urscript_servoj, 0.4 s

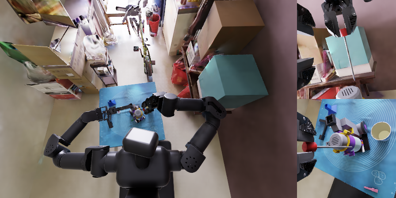R joints -98 -43 80 -130 131 -61 -52, 337 1 409, -7 42 -91, -93 -35 -8, 20. L joints -10 76 -25 -115 -55 -37 23, 372 113 391, 28 -96 -10, 27 18 -95, 44. Camera 74 -34 1341, 35 0 -94, -2 -100 -1
servoj([-1.7020, -0.7508, 1.3880, -2.2759, 2.2936, -1.0670, -0.9031]) # right
rq_move(194) # right
servoj([-0.1662, 1.3239, -0.4396, -2.0047, -0.9626, -0.6457, 0.4068]) # left
rq_move(120) # left

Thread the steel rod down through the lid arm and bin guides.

servoj([-1.7106, -0.7243, 1.3603, -2.2599, 2.2545, -1.0972, -0.8939]) # right
rq_move(255) # right
servoj([0.0590, 1.4943, -0.4064, -2.1768, -0.9939, -0.1892, 0.3465]) # left
rq_move(117) # left
